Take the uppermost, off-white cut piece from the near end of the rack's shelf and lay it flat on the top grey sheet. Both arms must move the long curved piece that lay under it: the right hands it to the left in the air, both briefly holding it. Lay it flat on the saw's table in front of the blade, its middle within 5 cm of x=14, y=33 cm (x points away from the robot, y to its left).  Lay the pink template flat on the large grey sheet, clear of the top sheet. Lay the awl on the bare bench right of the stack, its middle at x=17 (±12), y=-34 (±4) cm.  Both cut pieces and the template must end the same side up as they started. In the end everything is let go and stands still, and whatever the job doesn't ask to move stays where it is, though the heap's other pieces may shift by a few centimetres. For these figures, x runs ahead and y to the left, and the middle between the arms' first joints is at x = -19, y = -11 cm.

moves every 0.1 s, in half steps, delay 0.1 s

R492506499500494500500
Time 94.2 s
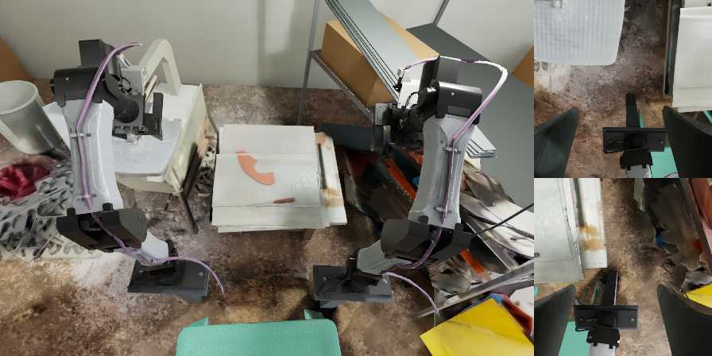C560 R586648359502588547600499497087 L427644367501589546600501497087

R486512498500490500500
R467522496502476500500
R449524496506464499500
R435526491508454501460
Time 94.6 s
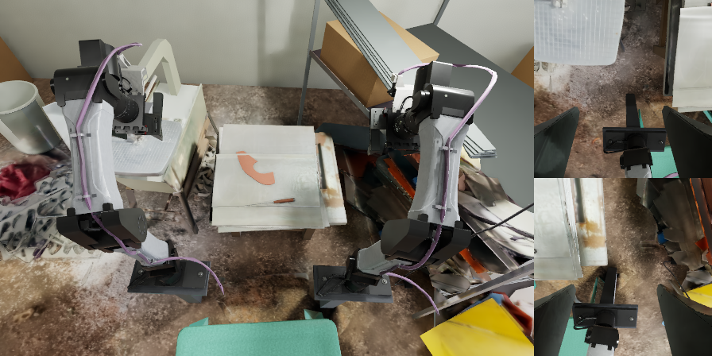C560 R584653359500590544600499502087 L427644367501589546600501497087

R428528490508448501460
R426532490506446503472
R427534492506444503493
R427536492506444503500
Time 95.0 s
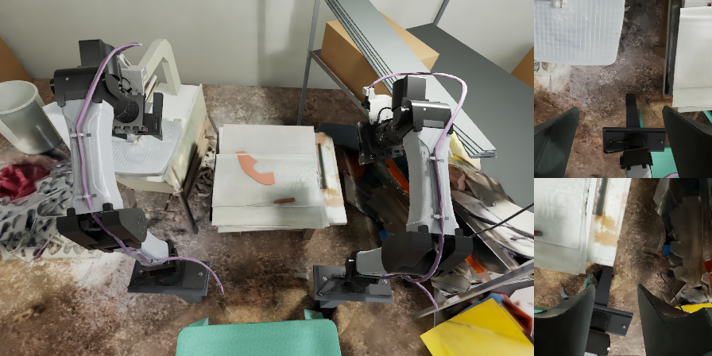C560 R574660357489590543596499526043 L427644367501589546600501497087

R425536492506444503500
R424534490507444505500
R424534490509444505500
R426534490509444505500
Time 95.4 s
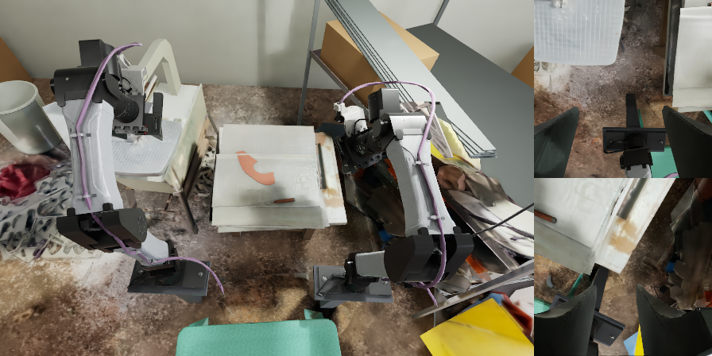C560 R563668357477590538586500552042 L427644367501589546600501497087

R424534488507444505500
R426534488507444505500
R424536488507444505500
R426538490505444506500
